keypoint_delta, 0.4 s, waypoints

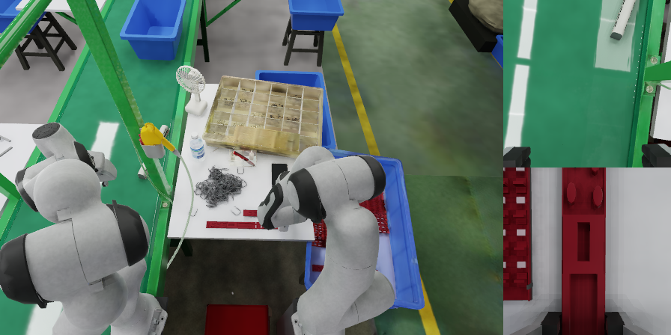R 158 1142 545, 1 100 0, 2 0 100, 28. L -525 886 519, 0 100 0, 99 0 16, 78. Camera 1158, 2 83 56, 100 -3 0

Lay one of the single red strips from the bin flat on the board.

R500501501501499506499500493 L500501503500500500500500501
